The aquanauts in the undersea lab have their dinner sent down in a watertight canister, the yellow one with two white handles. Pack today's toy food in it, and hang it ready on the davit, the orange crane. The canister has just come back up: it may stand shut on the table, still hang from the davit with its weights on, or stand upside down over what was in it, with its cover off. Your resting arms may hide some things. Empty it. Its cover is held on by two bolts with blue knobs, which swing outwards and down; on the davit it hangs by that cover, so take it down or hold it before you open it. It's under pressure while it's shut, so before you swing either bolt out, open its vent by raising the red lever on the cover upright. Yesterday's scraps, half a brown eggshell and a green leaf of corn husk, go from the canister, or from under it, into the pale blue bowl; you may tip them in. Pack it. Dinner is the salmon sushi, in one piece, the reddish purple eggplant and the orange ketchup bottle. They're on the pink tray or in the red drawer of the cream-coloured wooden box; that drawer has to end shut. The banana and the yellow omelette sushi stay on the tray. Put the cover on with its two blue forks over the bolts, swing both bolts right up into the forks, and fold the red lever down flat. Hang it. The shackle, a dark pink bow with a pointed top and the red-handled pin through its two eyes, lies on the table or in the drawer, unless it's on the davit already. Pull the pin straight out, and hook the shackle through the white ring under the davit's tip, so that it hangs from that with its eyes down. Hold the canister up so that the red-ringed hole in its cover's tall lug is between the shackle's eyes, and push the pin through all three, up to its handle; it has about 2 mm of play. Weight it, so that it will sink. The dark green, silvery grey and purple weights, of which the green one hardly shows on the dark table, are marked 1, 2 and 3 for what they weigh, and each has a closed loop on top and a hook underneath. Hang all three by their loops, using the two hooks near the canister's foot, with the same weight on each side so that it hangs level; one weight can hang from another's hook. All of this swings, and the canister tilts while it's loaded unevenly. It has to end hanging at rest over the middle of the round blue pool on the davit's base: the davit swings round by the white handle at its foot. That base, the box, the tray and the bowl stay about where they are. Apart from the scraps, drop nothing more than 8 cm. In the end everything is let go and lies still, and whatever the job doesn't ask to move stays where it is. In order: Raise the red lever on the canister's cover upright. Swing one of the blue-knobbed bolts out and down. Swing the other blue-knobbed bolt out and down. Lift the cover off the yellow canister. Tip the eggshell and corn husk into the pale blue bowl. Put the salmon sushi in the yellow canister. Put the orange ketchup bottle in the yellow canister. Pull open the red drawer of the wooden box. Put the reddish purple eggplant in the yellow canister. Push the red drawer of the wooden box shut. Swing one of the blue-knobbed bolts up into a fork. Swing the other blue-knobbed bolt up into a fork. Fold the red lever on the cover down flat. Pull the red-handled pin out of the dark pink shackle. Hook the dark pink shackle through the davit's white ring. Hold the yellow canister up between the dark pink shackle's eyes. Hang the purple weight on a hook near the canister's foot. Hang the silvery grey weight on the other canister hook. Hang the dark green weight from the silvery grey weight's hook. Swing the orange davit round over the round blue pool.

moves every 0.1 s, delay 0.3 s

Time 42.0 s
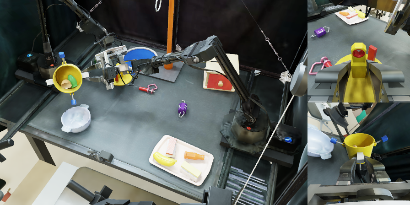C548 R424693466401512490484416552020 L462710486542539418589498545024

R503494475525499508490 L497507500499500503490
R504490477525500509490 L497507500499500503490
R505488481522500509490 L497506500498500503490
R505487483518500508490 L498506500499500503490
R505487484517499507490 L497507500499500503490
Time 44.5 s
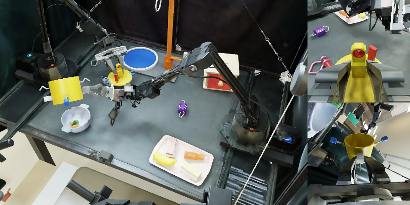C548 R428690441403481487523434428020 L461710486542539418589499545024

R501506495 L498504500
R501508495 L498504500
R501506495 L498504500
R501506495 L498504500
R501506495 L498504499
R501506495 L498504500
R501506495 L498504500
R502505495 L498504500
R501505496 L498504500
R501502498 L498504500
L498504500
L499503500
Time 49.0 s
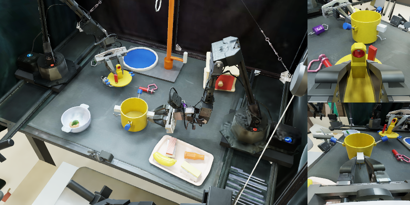C548 R492721433405521522522498597020 L461711486541539418589501545024

R500504501
R500504501
R500504501
R500505500
R500504500
R500503501
R500503500
R500503501
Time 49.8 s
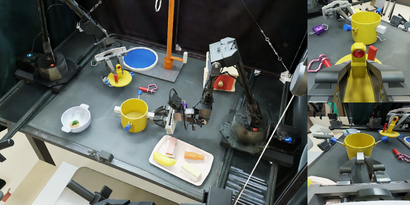C548 R492722433405521522522499598020 L461711486541539418589501545024

R500503500
R500503501
R500503500
R500503500
R500503500
R500503501
R500503501
R500503501500500499525
R500503500500500499525
R500503500500500499520
R501504501
R501504501
R501504501
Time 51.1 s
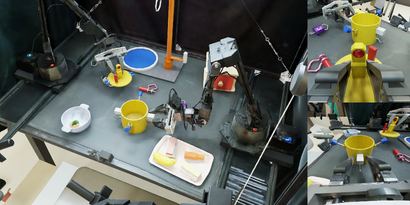C548 R492722433405521522522499598041 L461711486541539418589501545024

R501504501
R501504501
R501504500
R501504501
R501504501
R501504501
R501504500
R501504500
R501504501
R501504501
R501504501
R501504500
R501504501
R501504501
R507493500499500499518
R513482498499500499518
R518479494501498496510
R519482491503497493500
R519493482509490484500
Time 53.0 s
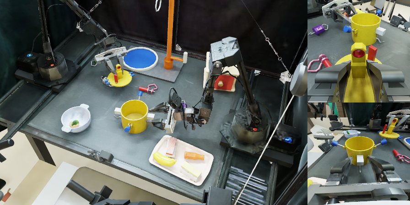C548 R492719433404520522522499598056 L461711486541539418589501545024

R518502475514485476500
R520508471519479470500
R521510468521476468500
R519509469522473468500
R516507470521472469500
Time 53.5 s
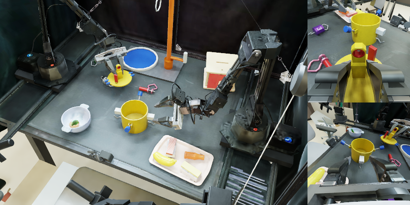C548 R499712428407535514509483598061 L461711486541539418589501545024

R515506473520471469500
R514505474518471470500
R514504477517471470500
R513503478516470470500
R513504479514471469500
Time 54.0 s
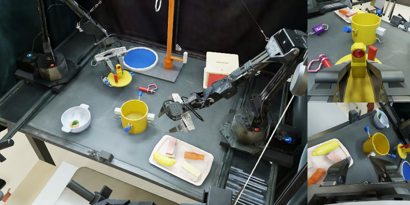C548 R506714415430571497456460580061 L461711486541539418589501545024

R513504480514471468500
R512503481513472469500
R512503483512474470500
R509508487509481476500
R507514491506488482500
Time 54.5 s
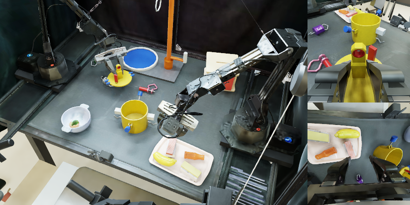C548 R511715406470595494412475541061 L461711486541539418589501545024

R503519496503494490500
R501522498502497495500
R501516499501498497500
R503509500
R505506501501499497500
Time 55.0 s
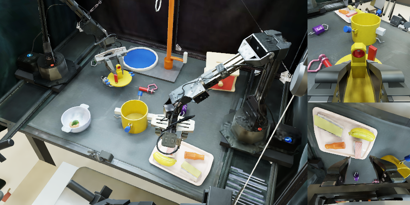C548 R514720402497600500402497519061 L461711486541539418589501545024

R505505501501499497500
R506505501501499497500
R506505500501499497500
R506505501501499497500
R506505500501499497500
R506505501501500497500
R506505500501499497500
R506504500501499497500
R506504500500500497500
R506504500500500497500
R508514502501499497500
R509523504501499497500
R510524505501499496500
R508522504501500496500
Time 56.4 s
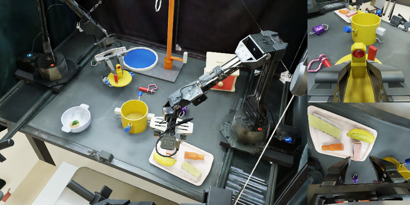C548 R513722401496600500402496518061 L461711486541539418589501545024

R507520504501500497500
R506518503
R505515503
R505513503500500497500
R506512503500500497500
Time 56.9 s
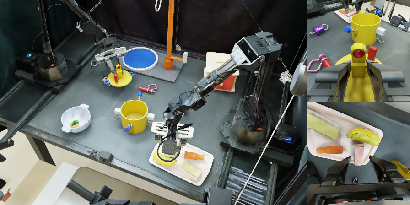C548 R514729401496600500402496517061 L461711486541539418589501545024

R506512503501501497500
R507513503501501496500
R507512503501500496500
R506508503501500497500
R507506503501500497500
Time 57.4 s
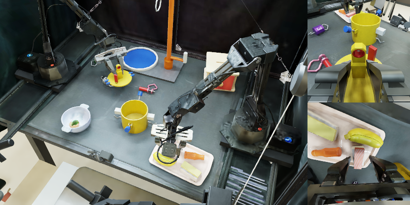C548 R514733401496600500401496517061 L461711486541539418589501545024

R507505503501500497500
R507505503501500497500
R507505503501500497500
R507505503500501497500
R507505503501500496500
R506504503501500497500
R506504503501501497500
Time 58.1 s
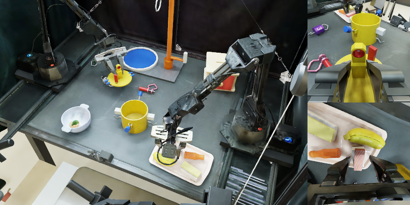C548 R514735402496600500401496516061 L461711486541539418589501545024

R505503503501500497500
R506504502500500497500
R506504502500500497500
R506504503501501497500
R506504503501501497500
R506504503501500497500
R506503503501500497500
R506504503501500497500
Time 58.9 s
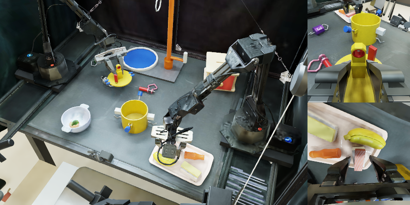C548 R514735402496600500401496516061 L461711486541539418589501545024

R507504503501500497500
R509504504500500497500
R508504504500501497500
R507503504501501497500
R507503503501500497500
R507503504501500497500
R506503503
R507503503501500497500
R506503503
R506503503
R506503503
R506503503
R506503503
R506503503
R504502502
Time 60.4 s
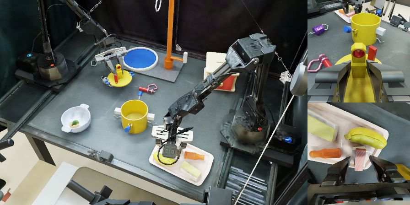C548 R515735402496600500401496517061 L461711486541539418589501545024

R504502502
R503503502
R503502502
R503502502
R504503501
R503502502
R503502502
R503503502
R504503502
R503502501
R504503501
R504503501
R503502502
R503502501500501499494
R503502501500501499494
R502502501500500499489
R502502501500500499489
R501502502500501500489
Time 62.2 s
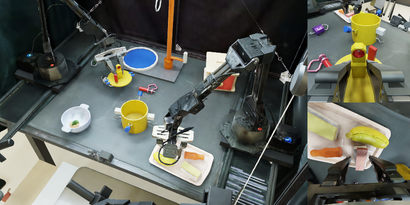C548 R516735402498600501401498516058 L461711486541539418589501545024

R501502501500501499489
R500502501500500500489
R500502501500500500489
R500502501500500500489
R500502501500500500494
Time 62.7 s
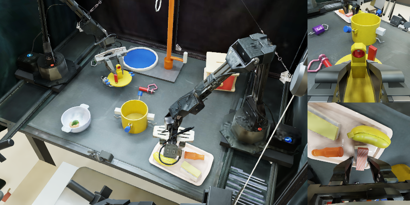C548 R516735402499600501401498517041 L461711486541539418589501545024

R499501501500501500494
R500502501500500500494
R500502501500500500504
R500502501
R500502501
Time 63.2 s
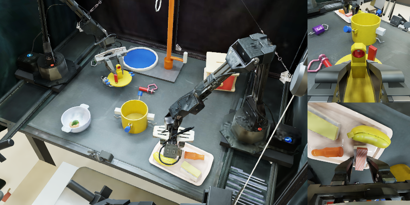C548 R516735402498600501401498517037 L461711486541539418589501545024

hold
hold
R500502501
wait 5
R500502501
hold
hold
hold
R500502501
hold
R500490501
R499479501
R496468502
R491461502499501502500
R477460514500503505500
R465460524500504507500
R453460536501506510500
R446460543501507511500
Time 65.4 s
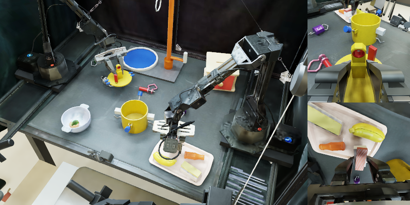C548 R516727404499600502402499517037 L461711486541539418589501545024

R443460545502507512500
R443462545502507511500
R445462544502507511500
R446463543502507511500
R456473534501505509500
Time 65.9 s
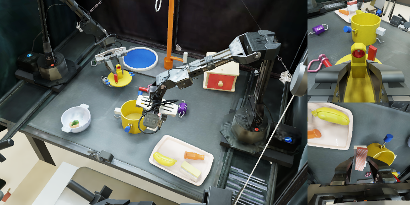C548 R496712421487599504405486527037 L461711486541539418589501545024

R466484526501504507500
R477497513500502505500
R485505504500500504500
R491502500500499503500
R494497499
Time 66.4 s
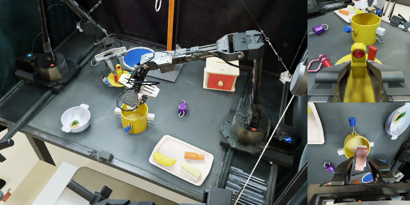C548 R479704437477597508409476535037 L461711486541539418589501545024

R497495499
R497495499
R497494499
R498495498
R498494499
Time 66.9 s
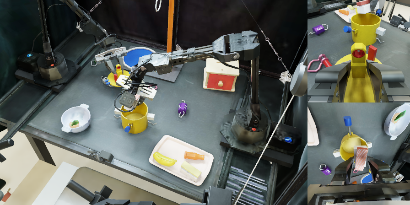C548 R476707438476597508410474534037 L461711486541539418589501545024

R498494499
R498494499
R498495499
R498494499
R498494499
R498494499
R498500499499500502500
R499506499498500502500
R499512499498500502500
R499514500
R498515500
R497515499
R496516500
R495516500
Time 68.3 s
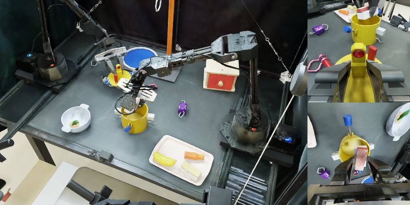C548 R476712438474596507410474535037 L461711486541539418589501545024

R495515500
R496514500
R497508500
R498501500
R499497500
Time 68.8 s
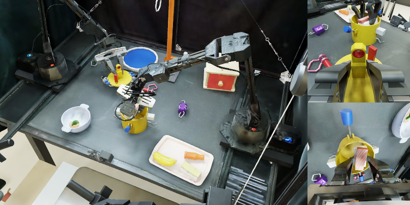C548 R475721438474596507410474535037 L461711486541539418589501545024

R498496500
R498495499
R498495499
R498495499
R498495499
R498495499
R498495499
R499496499
R498495499
R498496499
R499496500
R499498500
R499498500
hold
R499498500
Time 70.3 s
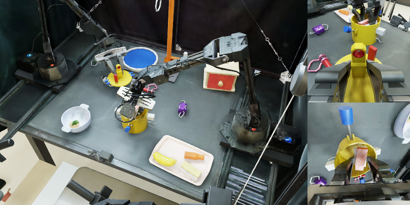C548 R475723438474596506410474535037 L461711486541539418589501545024

hold
R499499500500500501514
R499499500499500501509
R499499500499500501505
hold
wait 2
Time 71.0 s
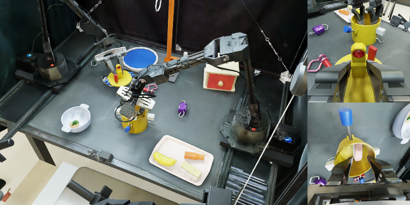C548 R474722438473596506410473535046 L461711486541539418589501545024

hold
R501501502
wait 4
R505489499
R507476498
R513468495500502499500
R517466493500504499500
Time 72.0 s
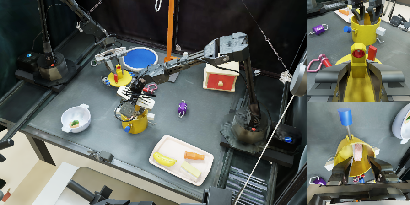C548 R474722438473596506410473535046 L461711486541539418589501545024

R529472480498515498500
R542481466495524496500
R553488454494531494500
R558492450493535493500
R561500449493537493500
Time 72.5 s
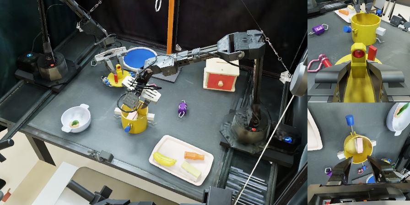C548 R482708436474596507416474548046 L461711486541539418589501545024

R562506449493537493500
R561516450494536493500
R561523451494536493500
R559529453494535493500
R559532454494534492500
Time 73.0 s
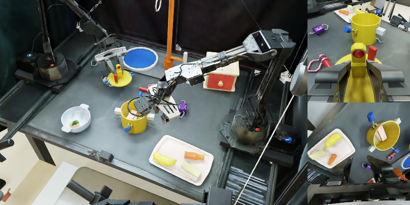C548 R504705417484598508452486587046 L461711486541539418589501545024

R547531463495527494500
R537530471496520495500
R522528485498511496500
R512529493500505497500
R507522499501501497500
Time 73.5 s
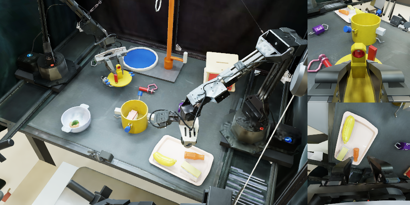C548 R529715395495600502509498600046 L461711486541539418589501545024

R505514500502500497500
R506509500502499497500
R505508501502499497500
R505507500502499497500
R505507500502499497500
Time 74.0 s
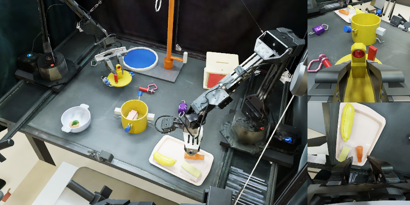C548 R532721393496600500516501599046 L461711486541539418589501545024

R505507500502499497500
R504507500
R505508501502499497500
R504507501
R504507500
R504507500
R505507501
R505507501
R504507500
R504507500
R507517500
R510526499501500498500
R511527499
R508525500502500497500
R507523501502500497500
R506521501502499497500
R506518501502499497500
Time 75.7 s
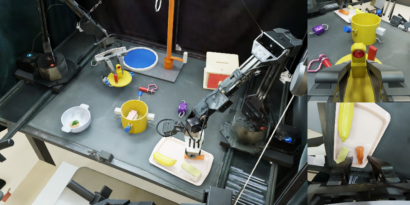C548 R534726392496600499517501599046 L461711486541539418589501545024

R506515501502499497500
R507515502502499497500
R506515501502499497500
R506516501502499497500
R507514502502499497500
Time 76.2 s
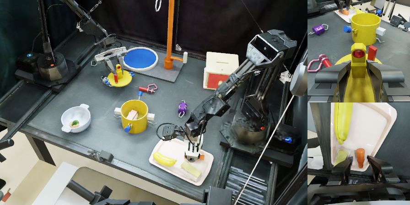C548 R534732392496600500518501598046 L461711486541539418589501545024

R507510502502499498500
R507508502502498497500
R506507502502499497500
R506507501502499497500
R506507501502499497500
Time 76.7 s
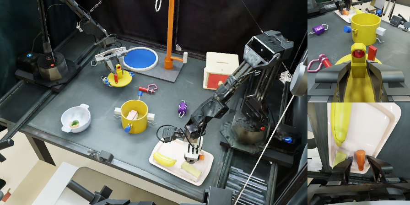C548 R534735392496600500518501598046 L461711486541539418589501545024

R506507501502499497500
R506507501502499498500
R506507501502499498500
R506506501501498498500
R507506501501498497500
R507506502502499497500
R506506502502499497500
R505506502501499497500
